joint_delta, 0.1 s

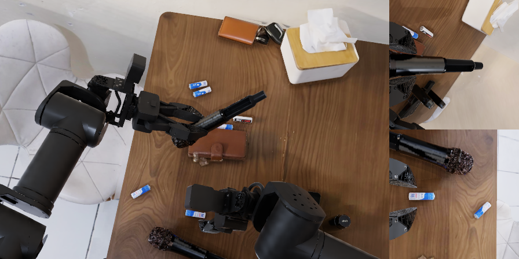R joints -30 -42 66 -123 -4 61 40, 296 -42 33, 3 42 -91, 100 -6 0, 34. L joints -39 13 -31 -51 17 25 -75, 486 -25 113, -7 -95 -31, -85 -10 51, 38. Camera 177 -31 1041, 31 3 -95, 8 -100 0

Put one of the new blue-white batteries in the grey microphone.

R507516510530506484492499 L500500500500500500500462
